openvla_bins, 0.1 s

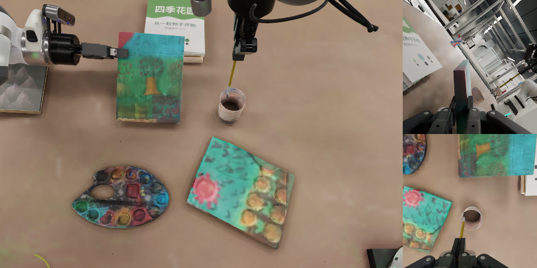R 72 -155 584, -5 46 88, -1 -89 46, 4. L -195 -201 759, 100 5 7, 6 17 -98, 17. Camera 721, 6 -43 -90

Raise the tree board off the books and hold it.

128 128 129 128 128 128 0 128 127 133 118 124 127 1
